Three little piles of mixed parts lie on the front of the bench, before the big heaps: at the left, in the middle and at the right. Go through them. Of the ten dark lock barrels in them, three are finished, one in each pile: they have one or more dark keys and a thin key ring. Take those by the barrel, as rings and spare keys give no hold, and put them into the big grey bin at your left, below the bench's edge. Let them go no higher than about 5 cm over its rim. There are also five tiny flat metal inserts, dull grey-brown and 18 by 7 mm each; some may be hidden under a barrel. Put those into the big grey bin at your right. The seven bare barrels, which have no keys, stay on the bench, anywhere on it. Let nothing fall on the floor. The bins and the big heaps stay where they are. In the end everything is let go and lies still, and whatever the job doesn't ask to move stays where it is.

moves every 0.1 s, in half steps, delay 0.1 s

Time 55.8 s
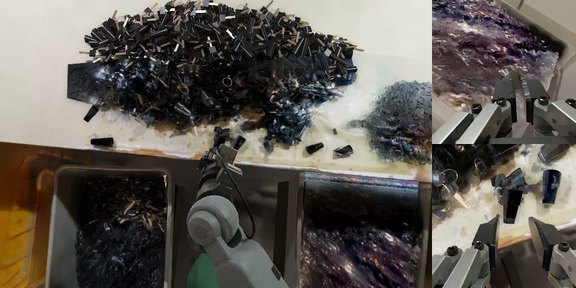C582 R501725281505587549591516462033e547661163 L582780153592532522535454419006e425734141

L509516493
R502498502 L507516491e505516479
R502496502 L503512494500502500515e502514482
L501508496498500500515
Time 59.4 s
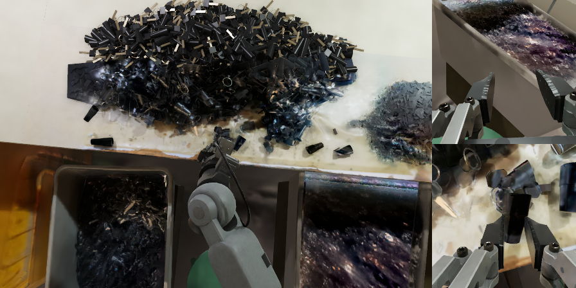C582 R501737287506587548591516461022e538668164 L528759172582544536553463423041e375720136

R482464504 L433484525502494504505
R476464505 L436486522502496504500
R458478503506498499490 L436486522502496504506
R444492503510498499490 L431486527503494506505
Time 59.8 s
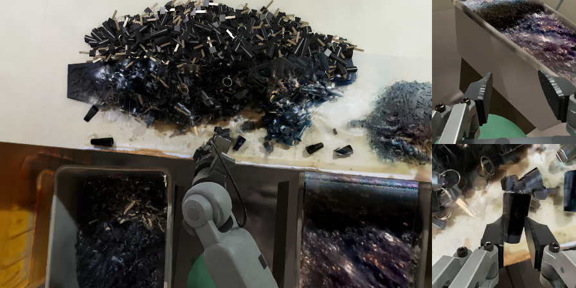C582 R498731287506587549591516461022e536666165 L515758177580546539556466425046e365714133

R431502499510496499490 L435486525503494506500
R449518496506496499490 L437486524502496504505e458470469
R476530499 L433486525502496504505e457468465
R490534499 L431490525503494506500
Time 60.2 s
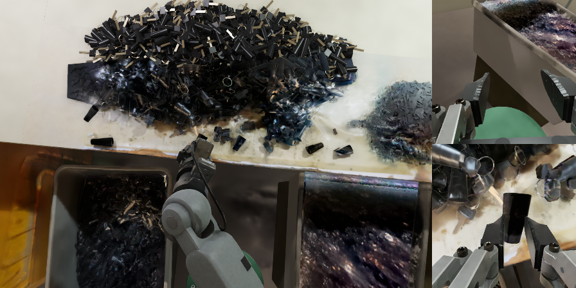C582 R488733288505584554592517464022e532667165 L500755183576549543561469427053e355706127

R494526499e498524498 L434488523503494506505
R496518501e502520500 L434488523503496506500
R496518499 L435486525502496504500
R498508500 L433486527502494504505
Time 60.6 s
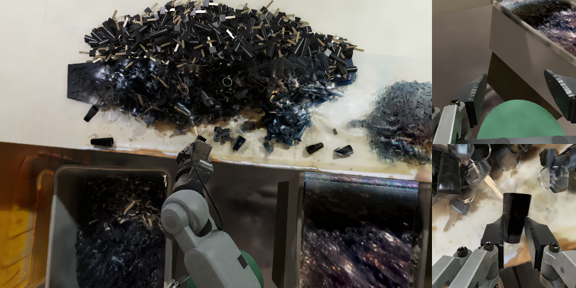C582 R487738287505584554592517464022e531670165 L488754187573551545564472428057e348699122

L433486527503494506505
L435486527503494506500
R498500502502500502514 L435486525503496506505
R498500502502500502510 L433488525503496506505
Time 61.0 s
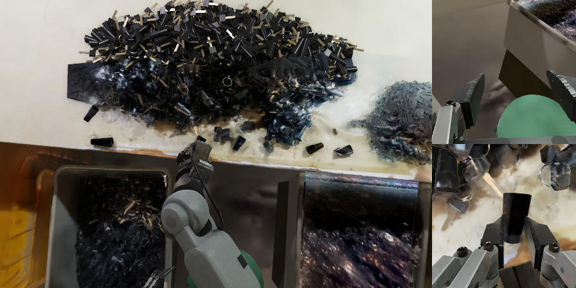C582 R487738287505584554592518464023e531671165 L475753192570553548567475430062e343690116

R500500500500500500508 L433488527503494506500
R501480496500502502500 L431490527503494506505
R503462490501504504500 L429490529503494506500
R501452490502504504500 L429490529503494506500
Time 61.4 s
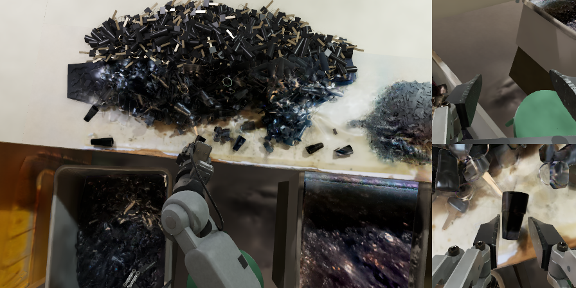C582 R487737287505584554591518463031e533671165 L462751196566555551570478432067e339682110

R503464496501510510500 L431488529503494506505
R506478497500516516500 L429490529503494506505
R516484500500518516500 L429490529503494506500
R514488502502518514500 L429490529503492506506
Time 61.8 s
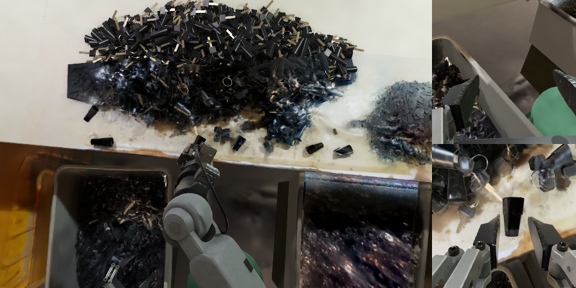C582 R489731285503584554586525455031e536669165 L448749201563557554573481434072e336676104

R512492500500518516500 L427490530503492506505
R510496499500518516500 L431490527503494506500
R516496502500518516500 L429488529503494506505
R512498500500518516500 L427488530503494506500
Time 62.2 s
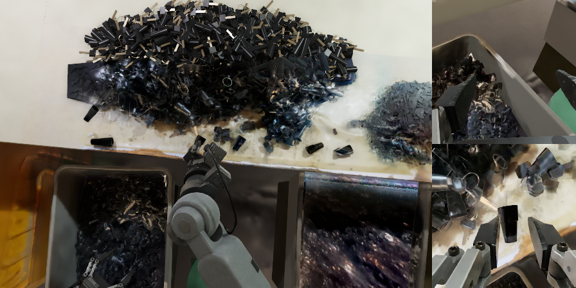C582 R492729286501584554576534444031e539670164 L435748206558558557576485437077e335670099

R514498502500518516500 L427490530503494506500
R512498502500518516500e508522497 L429490527503494506505
R514498502500520516500e508524497 L427490528503494506505
R512500500500518516500 L427490528503494506500
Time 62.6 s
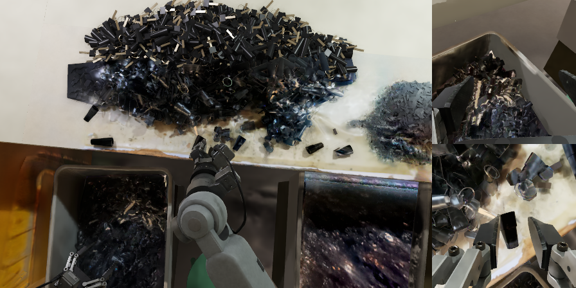C582 R495728286499584554563542435031e540672164 L422746211555559559579488440083e334666096

R514498500500518516500 L427490528503494506505
R514496500500518516500 L425488528503494506500
R512498502500518516500 L427488528503494508500
R514498502500518516500 L427490530503494508505
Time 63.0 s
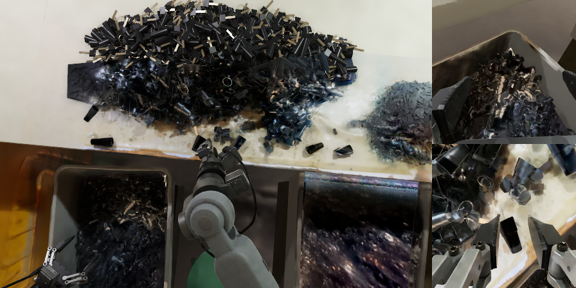C582 R498728286497584554549549428031e542675163 L408744216550560562581491442088e334664093

R514498502500520516500 L427488530503494506505
R516496502500518516500e503522496 L427490528501492506500
R512496502500518516500e503524496 L427488528503492506506
R512500502500520518500 L427488528503494506505
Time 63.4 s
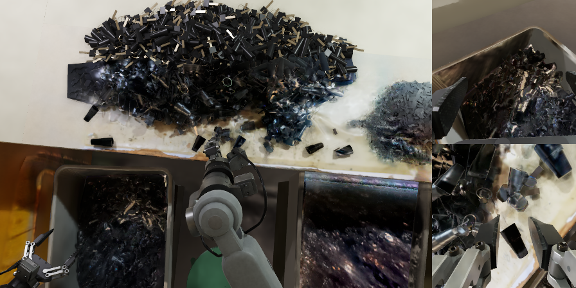C582 R501727286495584555533553422031e543677163 L395743221546562564584495446093e334663092

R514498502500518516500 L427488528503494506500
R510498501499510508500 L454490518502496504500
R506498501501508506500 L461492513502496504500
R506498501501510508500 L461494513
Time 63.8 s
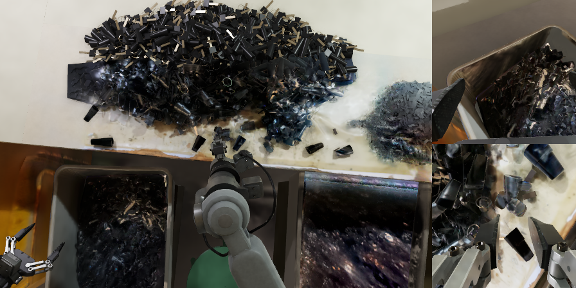C582 R503727287493583555520555419031e544679162 L384741225542562566585497448096e334662092

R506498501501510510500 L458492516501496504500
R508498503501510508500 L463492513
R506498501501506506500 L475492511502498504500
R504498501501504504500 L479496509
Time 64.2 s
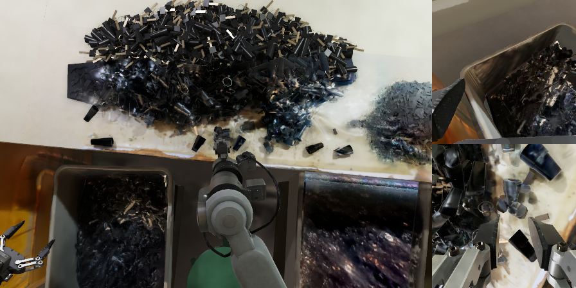C582 R504727287492583556512556418031e545680162 L377741227540563567586499450096e334662092

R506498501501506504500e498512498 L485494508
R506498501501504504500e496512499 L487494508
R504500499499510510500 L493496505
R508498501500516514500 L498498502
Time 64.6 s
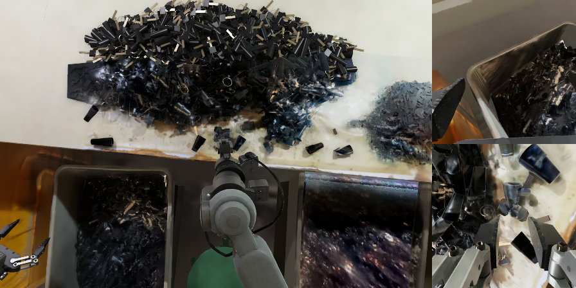C582 R506727287492582556506557418031e545682161 L375740228539563567587500450096e334662092

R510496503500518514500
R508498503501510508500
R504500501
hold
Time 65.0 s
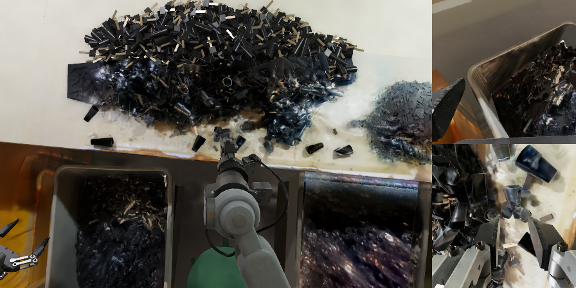C582 R507726287491582557495557418031e545683161 L374740228539563567587500450096e334662092

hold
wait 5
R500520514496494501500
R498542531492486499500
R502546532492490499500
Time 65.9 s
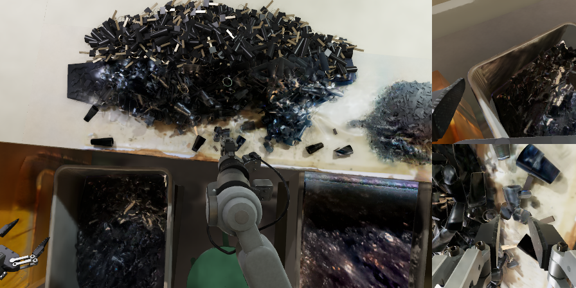C582 R506729289488582555499556417031e543683162 L374740229539563568587500450096e334662092

R508540527
R507530519
R502522512
R499512510
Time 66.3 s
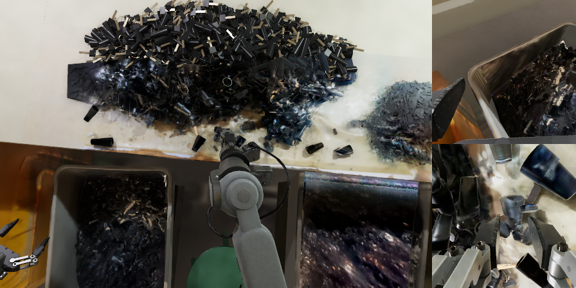C582 R507737294487584553501553415031e533679164 L374740228539563568587500450096e334662092

R499510508
R499506504
hold
R498502498498498498469
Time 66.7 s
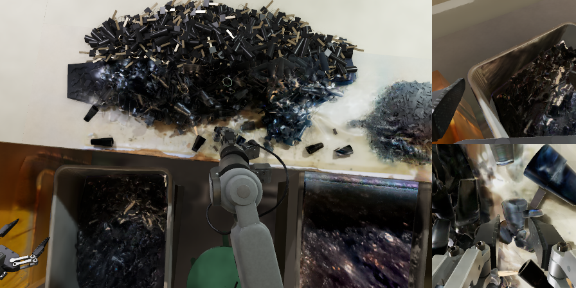C582 R507738295487584553501554416031e531678164 L374740228539563568587500450096e334662092

R498502498498498498469
R500498500500500500480
R500498500500500500481
R500500500500500500481
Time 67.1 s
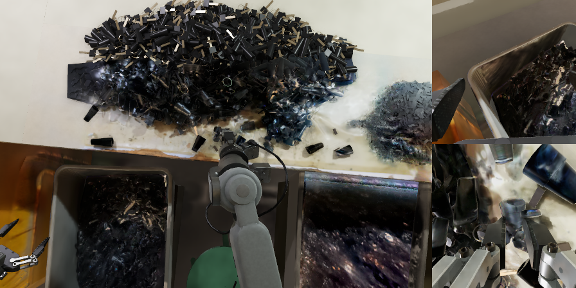C582 R506738295487584552501553415020e530678164 L374740228539563568587500450096e334662092

hold
hold
hold
R498484498
R499470496
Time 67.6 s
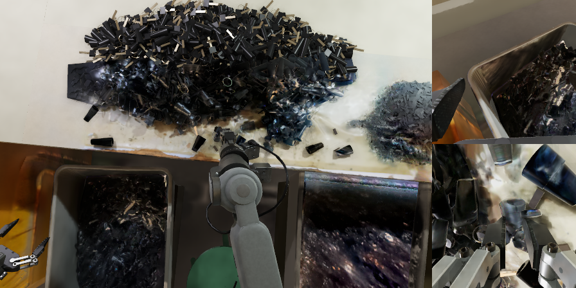C582 R506738295487584552501553415020e530677164 L374740228539563568587500450096e334662092

R504454498
R505452495
R503444490e526504497
R504440483e532506496
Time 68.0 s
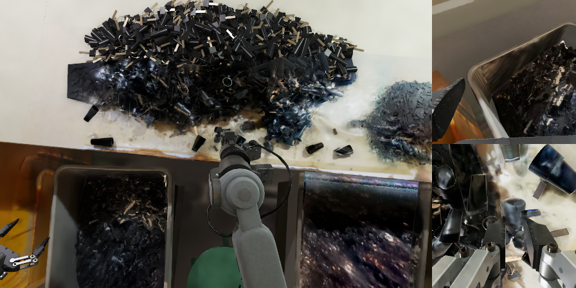C582 R507729293488585552502552415020e534676164 L374740228539563568587500450096e334662092

R497462490
R500488498
hold
hold
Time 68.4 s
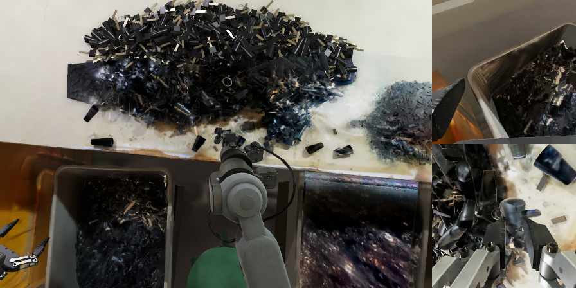C582 R507725292487584552502553415020e537677164 L374740228539563568587500450096e334662092

R504500499
R504500499
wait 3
R481500478500494498490
R460500457500488498490
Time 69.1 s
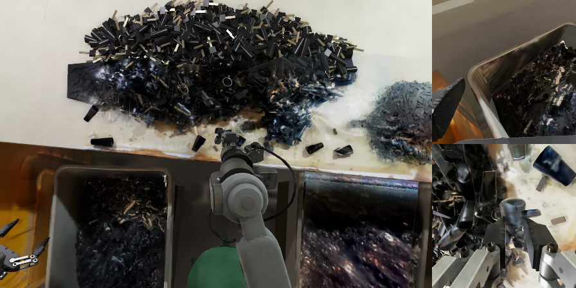C582 R507725291487584552502553415020e538678163 L374740228539563568587500450096e334662092

R445500451502484498490
R441500449502484498490
R443500447500484498490
R445500449500484498490
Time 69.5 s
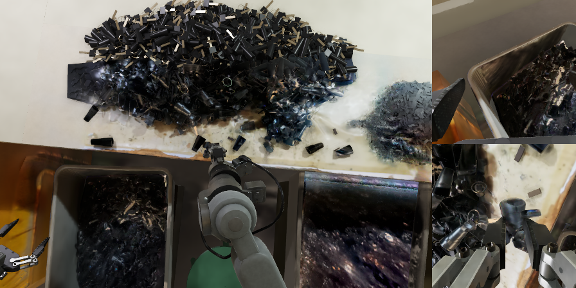C582 R497725281483585550510552415020e544684161 L374740228539563568587500450096e334662092

R447500448500484498490
R447504446500484498490
R447506448500484498490e519506493
R447514450499484496490e517504494
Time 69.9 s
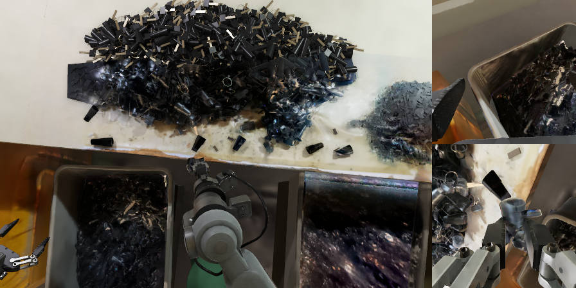C582 R487726271479585548520552417020e547688159 L374740228539563568587500450096e334662092

R451518452501484496490
R449520452502484498490
R451530452500484498490
R450534454499484496490
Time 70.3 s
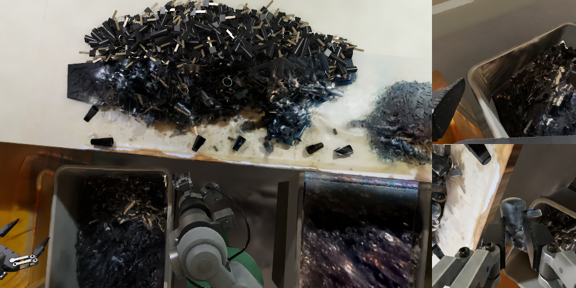C582 R477729261476585546530552420020e549690158 L374740228539563568587500450096e334662092

R452536456499484496490
R452538458500484498490
R450544458500484498490
R452546460498484498490
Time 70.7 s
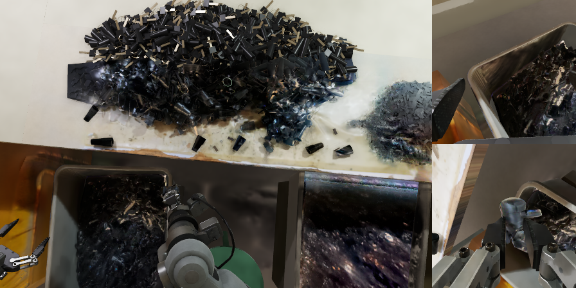C582 R468736253473586543539551423020e549694157 L374740228539563568587500450096e334662092

R453550462498484498490e494514497
R455552465500484498490e493516495
R459552465499484496490
R457554465499484496490
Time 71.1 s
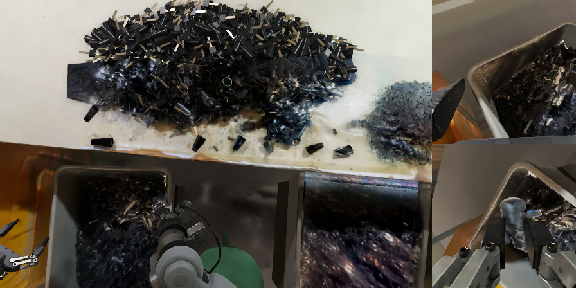C582 R460746246470587539547549427020e548698155 L374740228539563568587500450096e334662092

R455554467500484498490
R459556467498486498490
R461556467498486498490
R459556467500486498490
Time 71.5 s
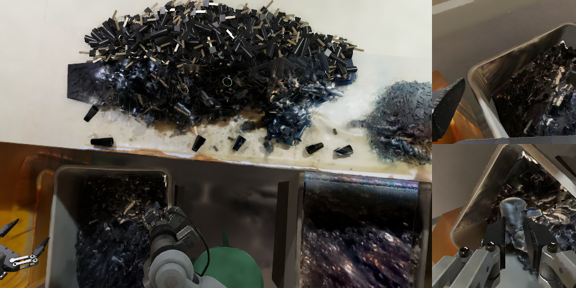C582 R451758240467587535556548433020e545703154 L374740228539563568587500450096e334662092

R461558467499486496490
R461558467498486496490
R462558469498486498490
R464556470500488498490
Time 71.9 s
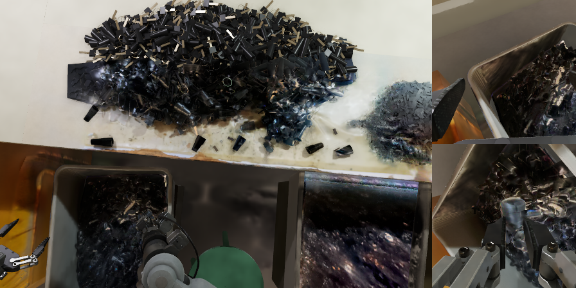C582 R444768234465588532563547438020e542707153 L374740228539563568587500450096e334662092

R466560470500492498490
R464562470500492498490
R475548477
R475548479
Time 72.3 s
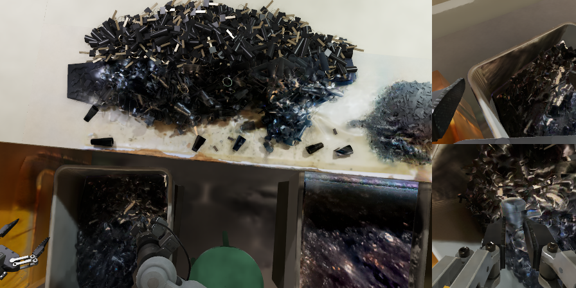C582 R438779229465589530567546442020e538711151 L374740228539563568587500450096e334662092

R471556480
R479544478
R493518491498500500514
R498500502500500500513
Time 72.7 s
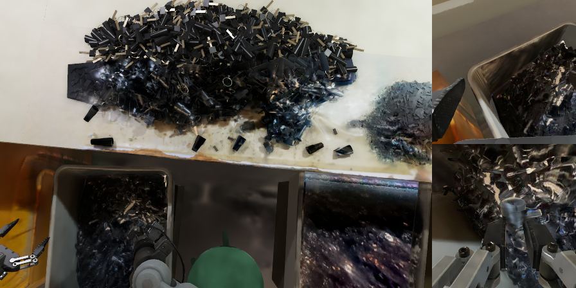C582 R434787226465589530567546442021e535715149 L374740228539563568587500450096e334662092

R498500500500500500511
hold
hold
hold
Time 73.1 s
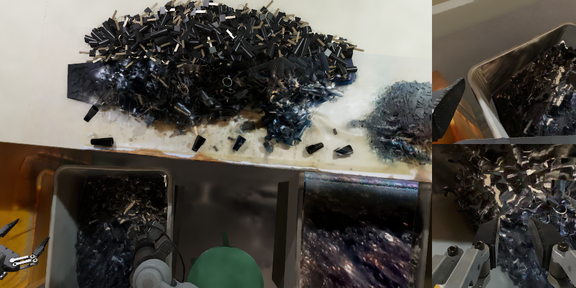C582 R434787226465589530567546442032e535715149 L374740228539563568587500450096e334662092

hold
R520462514503498494500
R538424527506496485500
R550400546510496483500
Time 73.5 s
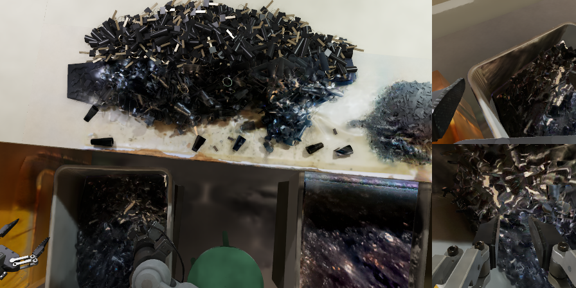C582 R437783227468590530569544443032e536712151 L374740228539563568587500450096e334662092

R552404546510494483500
R560412547510494483492
R561414549510496483492
R563416548510496481489
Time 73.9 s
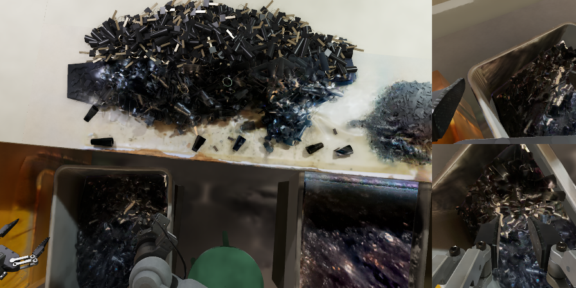C582 R448765235479592534577537448028e540700156 L374740228539563568587500450096e334662092

R561414549510496481493e519424524
R565416550510496483491e521420522
R569416552510496481494
R571422551510496481492
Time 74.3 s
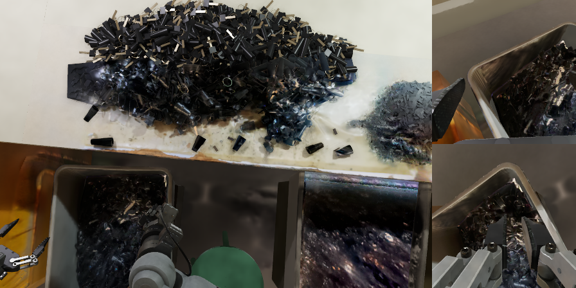C582 R460749244489592539583530453017e543686161 L374740228539563568587500450096e334662092

R567422552510496481494
R576430555509498479495
R578434558510496481500e515434504
R574452555508498483500e514442502
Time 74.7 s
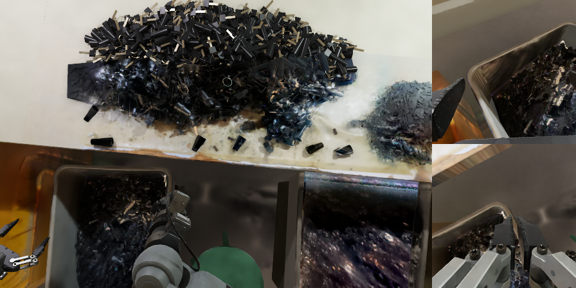C582 R472734254500590544588520458008e545676162 L374740228539563568587500450096e334662092

R569462554508500483500
R554476541506498487500
R552484542506498487500
R558490547506498487500
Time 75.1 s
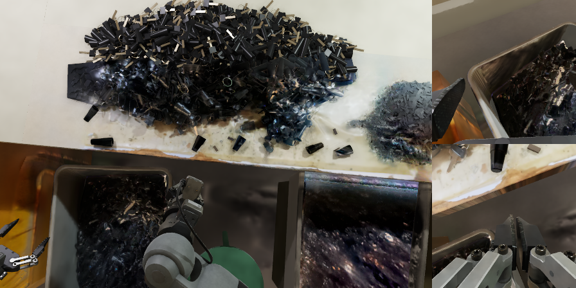C582 R484727264509587549591513460007e546668163 L374740228539563568587500450096e334662092

R556492543505498489500
R558498543504498487500e502478500
R558502545504498487500e500480500
R556504541505500489500
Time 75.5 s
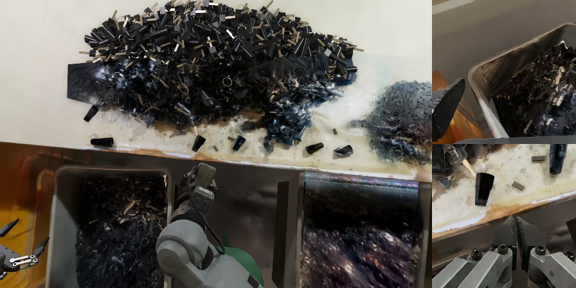C582 R495726272515584552593506463007e547665163 L374740228539563568587500450096e334662092

R534502526503500494500
R525502519501500494500
R523500519501498494500
R523500519
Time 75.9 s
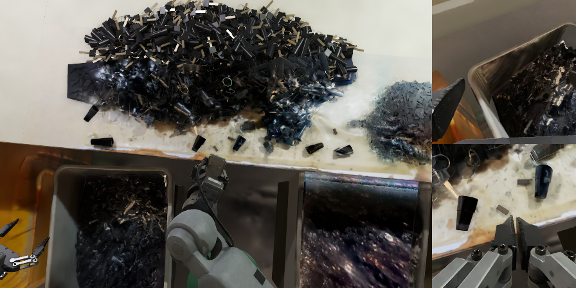C582 R502727278519582554593502464007e546664163 L374740228539563568587500450096e334662092

R520500518501500496500
R516500514
R511500511502498498500
R513500510502500498500
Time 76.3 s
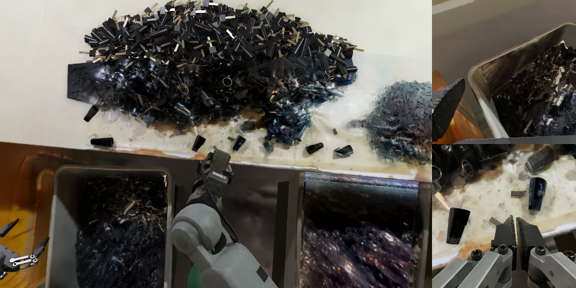C582 R505727281521581555593500464007e545664163 L374740228539563568587500450096e334662092

R515502510501500496500
R515502510
R507502505
R504500503
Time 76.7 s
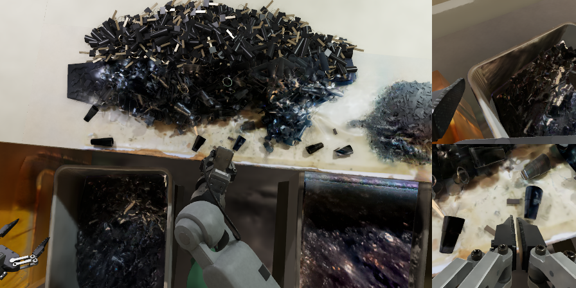C582 R507727283522580556593499464007e545664163 L374740228539563568587500450096e334662092

hold
hold
hold
R509514519
R515530540
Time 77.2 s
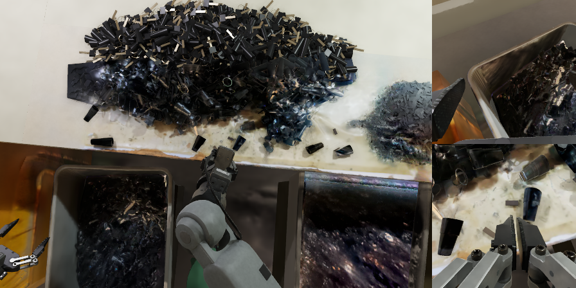C582 R507727284522580556594499465007e544665163 L374740228539563568587500450096e334662092

R523540537
R522542527
R516534516
R509528507
